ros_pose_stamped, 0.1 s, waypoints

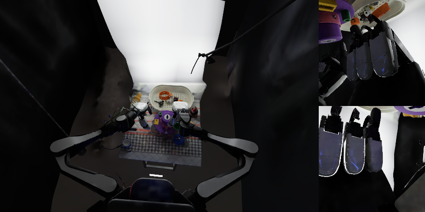R 443 -76 150, 13 63 -77, -98 21 0, 87, tips 31 130 72, 33 14 80, 22 74 7, 37 72 -7, 50 71 -23. L 417 69 144, -13 -68 -73, 99 -6 -13, 87, tips 19 -129 80, 19 -15 83, 19 -76 9, 34 -74 0, 49 -77 -18. Camera -94 -8 1162, 52 1 -86, 4 -100 1
right_pose: {position: {x: 0.4431, y: -0.0759, z: 0.1498}, orientation: {x: -0.591, y: 0.731, z: 0.216, w: 0.264}}
right_gripper: {position: 0.0871}
right_thumb: {thumb_x: 0.0308, thumb_y: 0.1301, thumb_z: 0.0725}
right_index: {index_x: 0.0331, index_y: 0.0144, index_z: 0.0805}
right_middle: {middle_x: 0.0219, middle_y: 0.0742, middle_z: 0.0067}
right_ring: {ring_x: 0.0375, ring_y: 0.0722, ring_z: -0.0066}
right_little: {little_x: 0.0496, little_y: 0.0715, little_z: -0.0226}
left_pose: {position: {x: 0.4174, y: 0.0690, z: 0.1438}, orientation: {x: 0.659, y: 0.655, z: -0.307, w: 0.207}}
left_gripper: {position: 0.0865}
left_thumb: {thumb_x: 0.0192, thumb_y: -0.1285, thumb_z: 0.0801}
left_index: {index_x: 0.0189, index_y: -0.0154, index_z: 0.0833}
left_middle: {middle_x: 0.0190, middle_y: -0.0758, middle_z: 0.0090}
left_ring: {ring_x: 0.0344, ring_y: -0.0742, ring_z: 0.0001}
left_little: {little_x: 0.0488, little_y: -0.0772, little_z: -0.0184}

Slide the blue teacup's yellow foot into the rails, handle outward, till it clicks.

right_pose: {position: {x: 0.4432, y: -0.0753, z: 0.1506}, orientation: {x: -0.592, y: 0.730, z: 0.216, w: 0.264}}
right_gripper: {position: 0.0930}
right_thumb: {thumb_x: 0.0310, thumb_y: 0.1288, thumb_z: 0.0726}
right_index: {index_x: 0.0335, index_y: 0.0156, index_z: 0.0804}
left_pose: {position: {x: 0.4179, y: 0.0703, z: 0.1455}, orientation: {x: 0.658, y: 0.655, z: -0.306, w: 0.212}}
left_gripper: {position: 0.0931}
left_thumb: {thumb_x: 0.0193, thumb_y: -0.1281, thumb_z: 0.0802}
left_index: {index_x: 0.0189, index_y: -0.0155, index_z: 0.0833}
